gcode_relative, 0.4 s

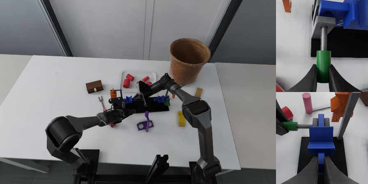R 376 58 96, -12 74 -66, 99 15 -1, 8. L 289 124 70, 52 -7 -85, 15 -97 17, 17. Camera -141 24 937, 56 2 -83, 6 -100 2

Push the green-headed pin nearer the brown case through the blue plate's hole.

T1 G91 G1 X-0.2 Y0.4 Z-7.1 A0.0 B0.0 C0.0 S0.0
T2 G91 G1 X0.0 Y0.0 Z0.0 A0.0 B0.0 C0.0 S15.0
